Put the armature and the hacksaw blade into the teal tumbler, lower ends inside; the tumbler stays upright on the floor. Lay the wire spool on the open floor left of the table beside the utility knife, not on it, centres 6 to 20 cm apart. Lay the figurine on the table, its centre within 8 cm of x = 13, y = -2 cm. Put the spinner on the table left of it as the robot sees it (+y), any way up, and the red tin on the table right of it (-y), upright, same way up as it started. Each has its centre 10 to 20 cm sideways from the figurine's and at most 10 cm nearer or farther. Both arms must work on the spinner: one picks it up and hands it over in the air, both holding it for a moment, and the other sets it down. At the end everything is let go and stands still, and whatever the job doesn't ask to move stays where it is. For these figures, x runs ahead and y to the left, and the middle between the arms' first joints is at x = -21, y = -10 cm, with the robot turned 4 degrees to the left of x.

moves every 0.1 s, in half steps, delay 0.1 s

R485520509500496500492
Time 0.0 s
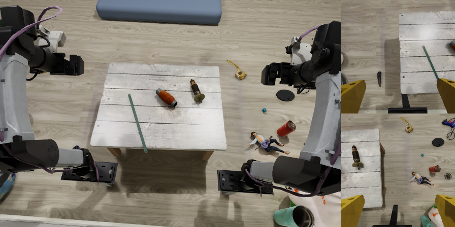C563 R592632349503588548600501493095 L414632360504589546600498495095

R473540517500494500492
R447570532500488500479
R433582543504486499483
R421590554510486498476
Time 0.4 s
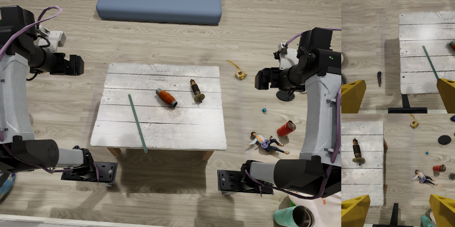C563 R584643351498590543600501501071 L414632360504589546600498495095

R416590559512488498484
R412586562516490499485
R411582566518492501493
R408588564518492501500
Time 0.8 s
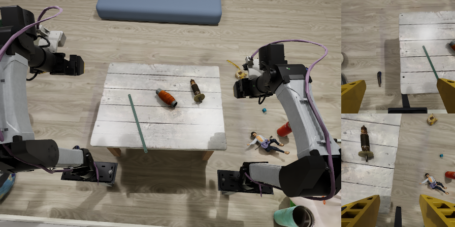C563 R568661356494591542599501513049 L414632360504589546600498495095

R404592565516494501500
R403592559515494503500
R405586557517494503500
R414572549517496505500
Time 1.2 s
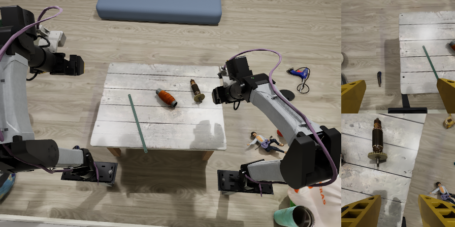C563 R552679361491590542598500522049 L414632360504589546600498495095

R420562542517498505500
R439544534515500505500
R453534529513502506500
R472518524511504504500
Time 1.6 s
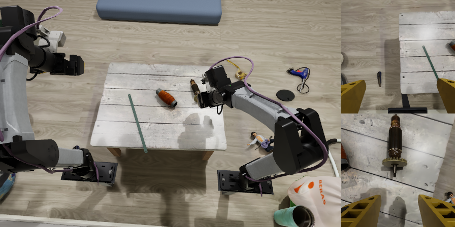C563 R541688364488589545596500526049 L414632360504589546600498495095

R483512517509504502500
R492506512506504501500
R496506509
R499508504
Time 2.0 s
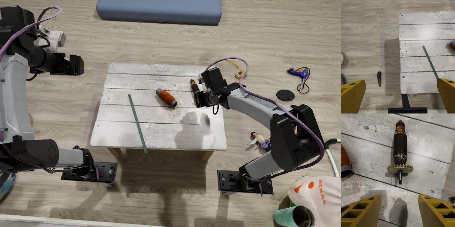C563 R539689365487587548597500526049 L414632360504589546600498495095

R499508504
R498508502
R498508502
R500508502
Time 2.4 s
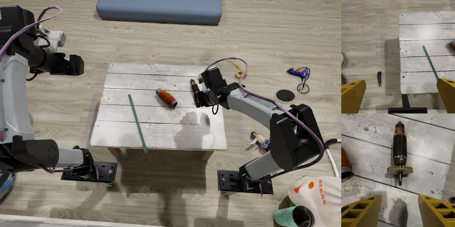C563 R539689366487587548597500525049 L414632360504589546600498495095

R500504502
hold
hold
hold
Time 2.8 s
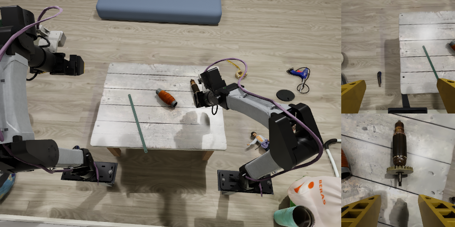C563 R539690366488587548597500524049 L414632360504589546600498495095

hold
R498514502500500500495
R497526507500500500495
R498546513498502500494
R497556517500502500494
R496550521502502502494
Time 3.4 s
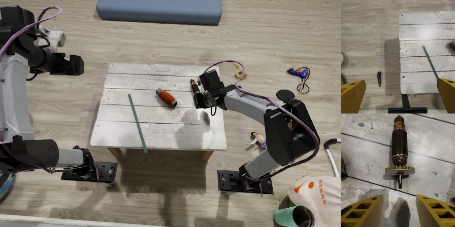C563 R538696367489588547597500524041 L414632360504589546600498495095

R496542521505502503494
R496524523505502503494
R497516519505502503495
R499508515
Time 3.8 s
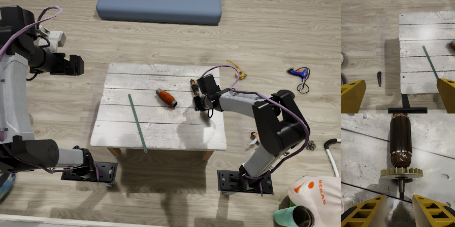C563 R538703368489588547597500524033 L414632360504589546600498495095

R500502510
R501502506502502502495
R503502504500502502495
R504502501500502500494
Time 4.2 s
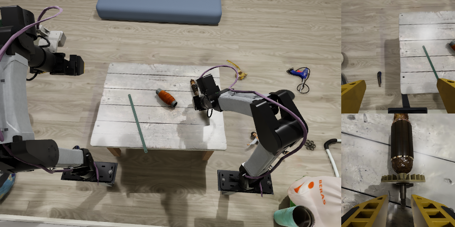C563 R537703370488587548597500524028 L414632360504589546600498495095

R504502501500502500494
R504502501500500500494
R504502501500500500494
R504502499500500500494
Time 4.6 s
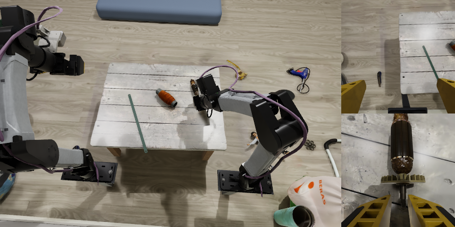C563 R537703370488587548597500524019 L414632360504589546600498495095

R504502499500500500494
R502500502500500500494
R500498502500500500495
R498498502500500500495
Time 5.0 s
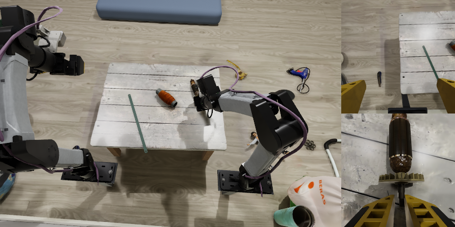C563 R538704370489587548597500523010 L414632360504589546600498495095

R498498500500500500495
R498498500500500500495
R498498500500498500495
R498492500498498500495
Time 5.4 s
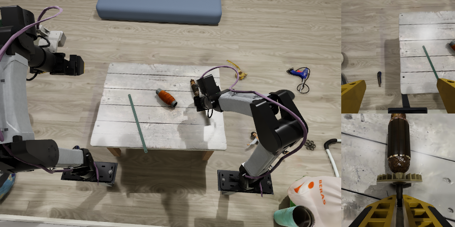C563 R538704370489587548597500523007 L414632360504589546600498495095

R498486502496500501507
R496474503494500499500
R496462503492500500500
R495450507489500498500
R496440509490500500500
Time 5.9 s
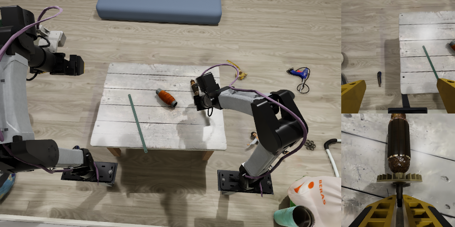C563 R538702369491590543597499523008 L414632360504589546600498495095

R495430515490500500500
R493428518490500502500
R493428518490500500500
R493434516490500500500
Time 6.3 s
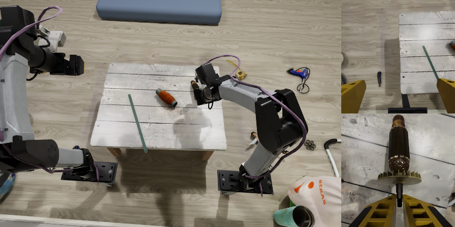C563 R537693371492593537597499523008 L414632360504589546600498495095

R494438513488500500500
R496442513488498500500
R496444513490498500500
R496446511490498500500
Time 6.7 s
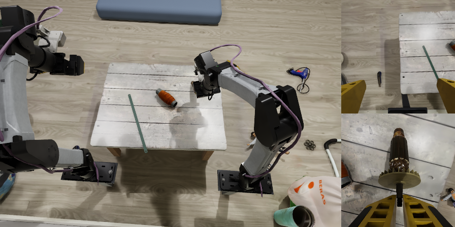C563 R537687373494595530597499522008 L414632360504589546600498495095

R496448509490498500500
R496448511490498500500
R498444511492498500500
R498438509492498501500
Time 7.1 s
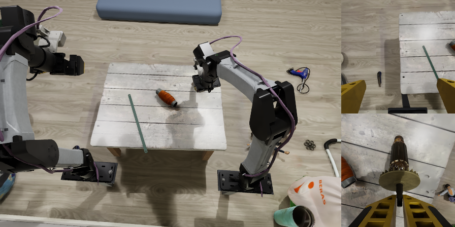C563 R536682375496597524597499522008 L414632360504589546600498495095

R499432504
R498428502
R498436500
R498448500
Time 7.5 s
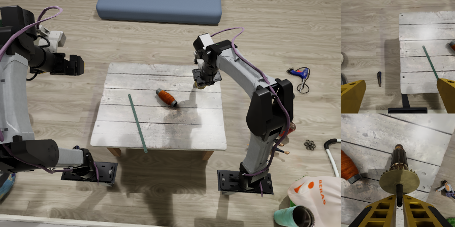C563 R536675376496598521597499522008 L414632360504589546600498495095

R498462502
R498470502
R497470507505498503500
R496470509507498505500
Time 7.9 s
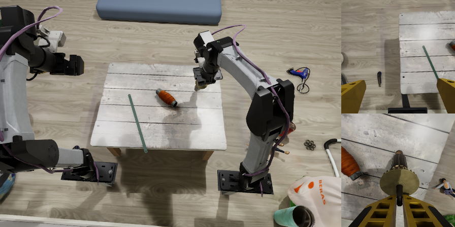C563 R537674375497598519597499522008 L414632360504589546600498495095

R494470511507498505500
R494470511509498504500
R496472511507498505500
R497480507507500503500
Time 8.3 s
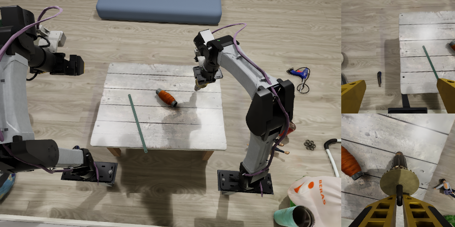C563 R536672376496598520597499523008 L414632360504589546600498495095

R498486502
R500490498
R500490498
R500492498
R500492498
R500492498
R500492498
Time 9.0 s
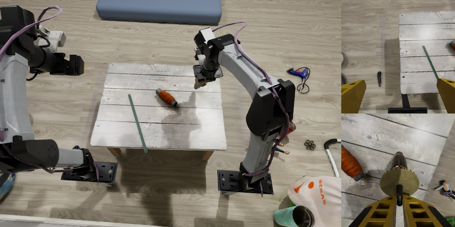C563 R536671376495598521597500523008 L414632360504589546600498495095

R498496498
hold
R500504500
R500506500
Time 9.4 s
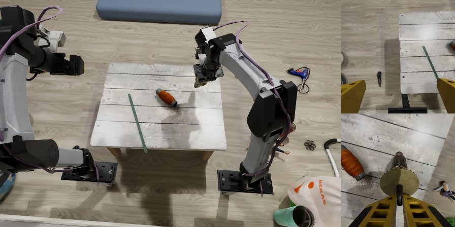C563 R536670376495597522597500523008 L414632360504589546600498495095

R500506500
R500506500
R500506500
R500504500
R500504500
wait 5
R529500501500500498490 L512514508499514504494
R557498499499502496494 L525526516498528509494
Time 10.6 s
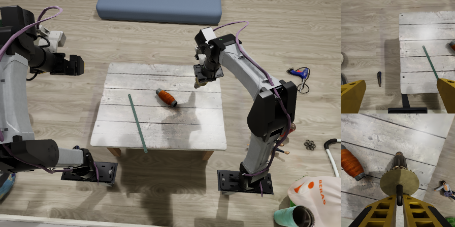C563 R536670376495597522597500523007 L414632360504589546600498494094

R600492491499504492494 L546548526497550517488
R636482486500504490494 L560562535496566523491
R654474475502502487494 L571572543499576529493
R658474466501498485494 L574572549502582530500
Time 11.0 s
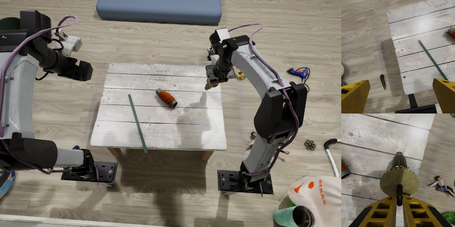C563 R555670375499598521599498516007 L424641363510591540594505465083

R654478452497496484494 L580570548504586532500
R648484443495494483494 L582566547506588531500
R643486428491494483494 L588566544508588529500
R641488416489494484494 L591568542508588529500
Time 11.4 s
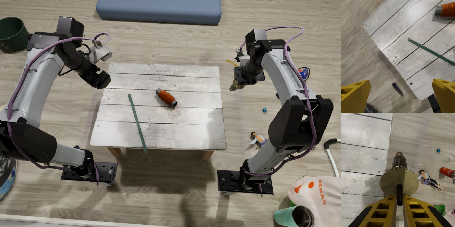C563 R580667368505597522599492511007 L438652369515593534568516428083

R634488403487494484494 L599572538509588527500
R629488396485494485494 L605574537509590527500
R619490386481494485494 L610578532509590527500
R611494379479494488494 L614580531509590527500
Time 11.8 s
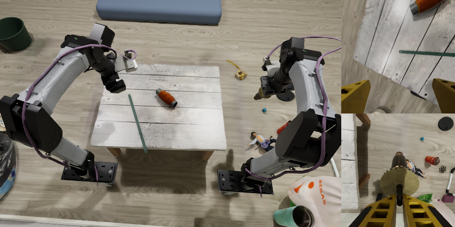C563 R603665354513597519599486506007 L455664373517595528526523406083

R602498371476494490494 L621582524511590524500
R596500364474494493494 L624580519511590524500
R585504358473494495494 L625572515512588520500
R576506353473492497494 L627566515514584518500
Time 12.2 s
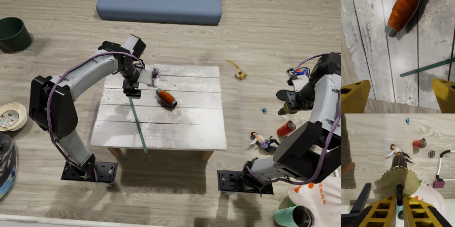C563 R622663334519598511598481502007 L475679374516597520478523405083

R565510349471492499494 L614554511513576514500
R556514347472492503494 L601548505513568514500
R546526347471492508494 L575536500510552510500
R538536346472492512494 L557528499508540509500
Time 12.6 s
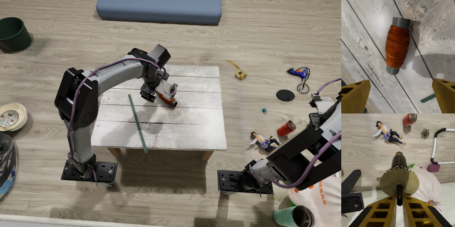C563 R634665310521598500598479497007 L492688374517597518444525421083

R528550350474490513494 L535516500505526505500
R525558353478490512494 L521510502503518504500
R517564356480490514494 L511506502501510504500
R512566359482490514494 L507506503500506502500
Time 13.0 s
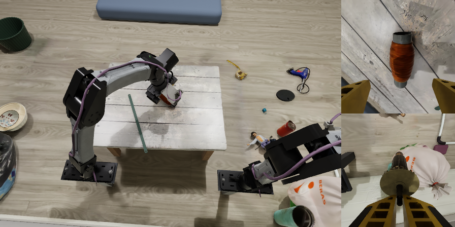C563 R639673285516598490598484494007 L496689374518597519436526428083

R504568363485490515494 L504508501
R497572364485490519494 L504508497
R487568378488488521494 L504510497
R481562392490488520494 L502510498
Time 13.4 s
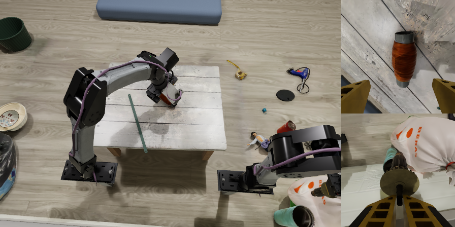C563 R640682263511598483599487491007 L497689374518596519435526428083

R480548418494486520494 L502508498
R478540439495488517494 L502506498
R481532463497488517494
R480526479499490516494
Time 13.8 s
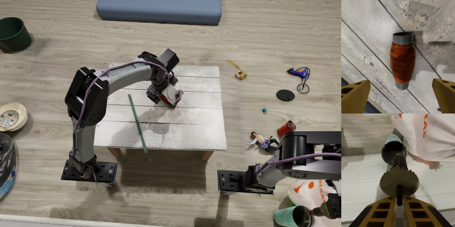C563 R639687251509598480599489493007 L497691374517597518434525429083

R480522492501492516494
R479520498501494516494
R478518500503496516494
R476518501503498516494
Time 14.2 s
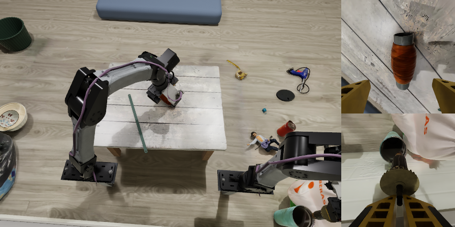C563 R639688250510597480599489495007 L497690374517597519434526429083

R476518501503498516494
R478516502503498516494
R480510502502498512494
R486504503501500508494
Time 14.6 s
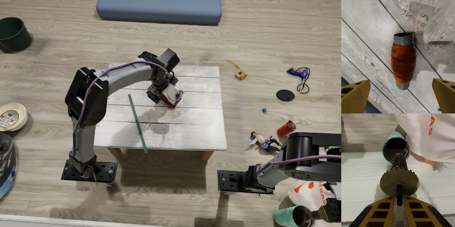C563 R638690250505598481600494496007 L497690374517597519434526429083

R492500501
R496500501
hold
hold
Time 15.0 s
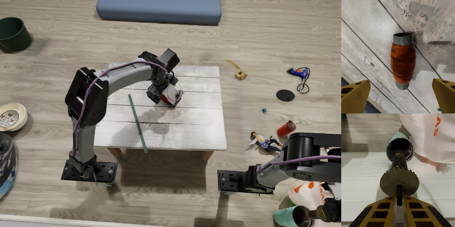C563 R637690250503598481600496496007 L497690374517597518434525429083

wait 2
R506508499498500498494 L502510502
R513514495497500494494 L503522504
R517536495497500494494 L505540505
R521552492497500493494 L508554509500502500500
R523566492497500493494 L505564507
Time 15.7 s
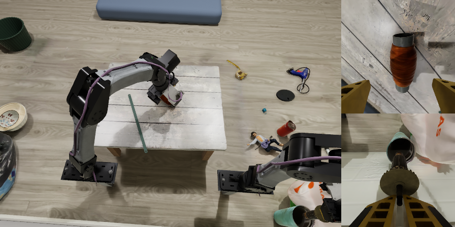C563 R637694250503598481600496496007 L498694375517597518434525429083

R524572489496500491494 L505568505
R528574487496500489494 L505558505502502498500
R530574484496500489494 L505546507
R528574485496500489494 L505534507
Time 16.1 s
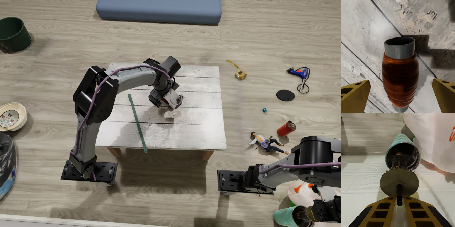C563 R636707249502598481600498496007 L498703375516597517434524429083

R528574485496500489494 L503526506
R522566488496498491494 L500522502
R520560488497498493494 L498518498
R519544490499498492494 L497516496498502500493
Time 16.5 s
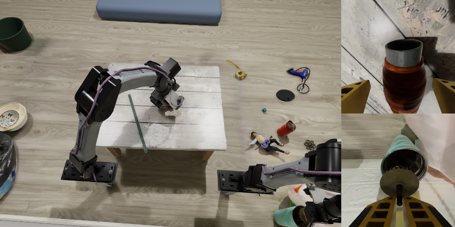C563 R637719249501598481600498495007 L499704376518597519434526430083

R517536491499498494494 L497516496498502500493
R513528493499498494494 L495516495498500500486
R511526496 L497512494498500500486
R508526499 L497506496500500500486
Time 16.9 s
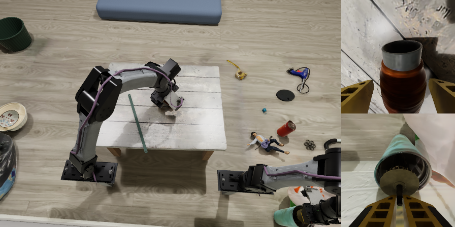C563 R638724248503598480600496495007 L498706376517597518433525430067

R508526499 L502500500500500498486
R507526497 L500500500500500498486
R506530497 L500498500500500500486
R507536497 L500498498500500500486
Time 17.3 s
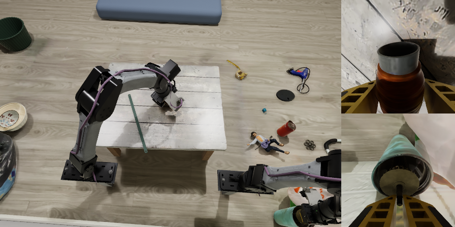C563 R638725247503598480600496496007 L499707376518597518433526430049

R506544497 L500498498500500500486
R504548499 L498498498500500500493
R502538502 L498498498500500500493
R508524500 L498490498500500500493
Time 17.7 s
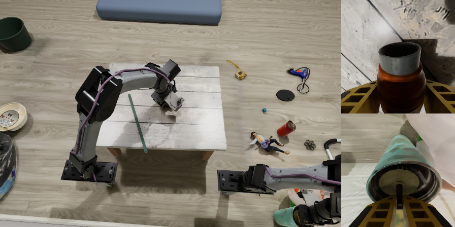C563 R637732247501598480600498496007 L499707376518597518433526430049

R512520498 L498482498
R508516499 L498460498
R502514502502498498494 L498440498
R501510504502498500514 L500416500
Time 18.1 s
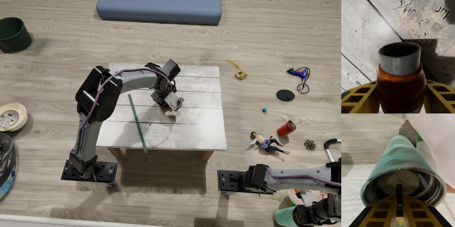C563 R639734247503598480600496496007 L498707375516597517433523430049

R501508504502498500505 L505394505
R501506504 L515390515509500492490
R499506504502498502495 L518394519512500490490
R497506505 L516412517512500490490
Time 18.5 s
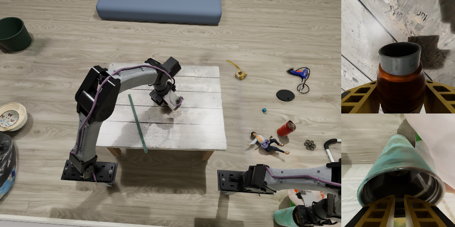C563 R639734246504598479600495496012 L497701374513598513432518429049

R497506505 L513428514512500490490
R497496505 L513436514512500490490
R497486505 L516436517512500490490
R497464507 L516436517514500489490
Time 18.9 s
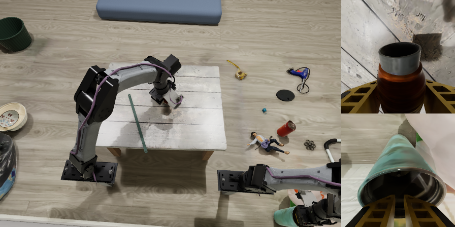C563 R639734247503598480600496496012 L497700373512599512432517429049

R497444507 L516434519514500487490
R501414506 L516440519514500487490
R501400508 L514454518510500490490
R496396511 L508480509505500495490
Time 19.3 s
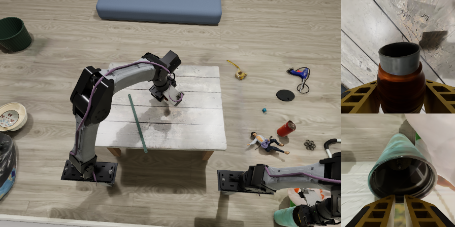C563 R639724246505598479600494496012 L498691375517597518433525430049

R487400515 L502504502
R481426516503502506500 L497514496
R481450516503502507500 L498514498
R482474514503502507500 L498514498
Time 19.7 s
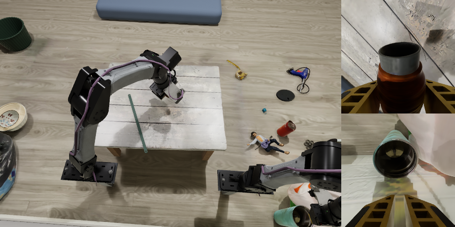C563 R639711247506598479600494497012 L499690376518596519433526430049

R490484512 L497514496
R496486509 L499512496
R503486506 L499512496
R505486503 L498512498
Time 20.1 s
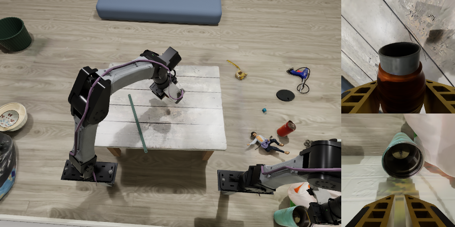C563 R637711248502598480600498497012 L499690376518596519433526430049

R507486503 L498512498
R507486503 L498510498
R504490501 L500510498
R502496502 L500508500
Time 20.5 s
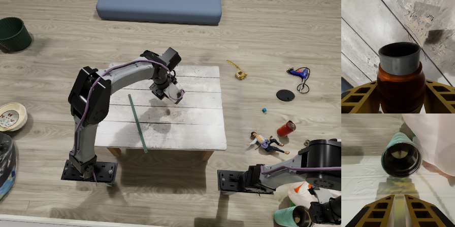C563 R638710248503598480600496496012 L499691375518597518433525430049

L500506502
L500504502
hold
hold
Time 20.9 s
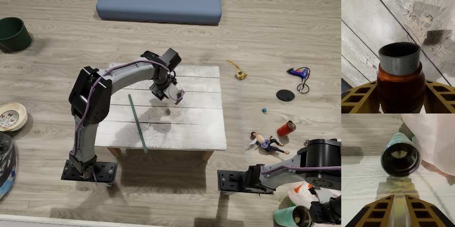C563 R638709248503598480600496496012 L499692375518597518433525430049

hold
R502472500500500498510 L474496513500492500490
R504442501502500498510 L448490526500482500490
R520396506503504493524 L404482543500468502490
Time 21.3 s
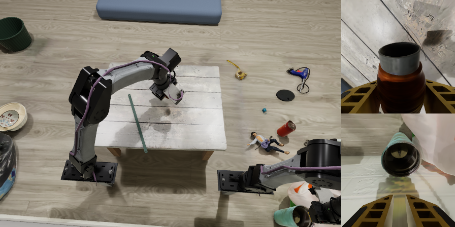C563 R638707248504598480600495496021 L497692376517597517434524429049

R529368513504506491519 L370466557502456502490
R554380537512514486528 L348450557504448499490
R568406556519520482519 L339432551508446499490
R591452580530528476528 L336428537508446499490
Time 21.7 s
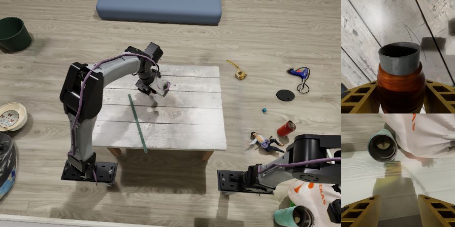C563 R650684250516596479598482492057 L475692386512598519453522415049

R609484591536532473519 L335432523506444501490
R621508603543536469521 L335442509504444501490
R633512609547538467512 L333450497500442502490
R638508616550538462508 L332462485501442504490
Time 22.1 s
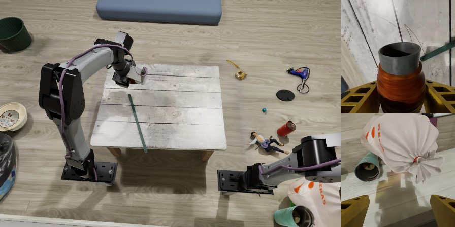C563 R666682266526596492593473476087 L449686390507597523479524405049

R644504623554536461500 L333470479503440504490
R637516631556534465500 L337496470503440504490
R629526634557530469500 L343514469503442504490
R614554629556526473500 L354540471505444503490
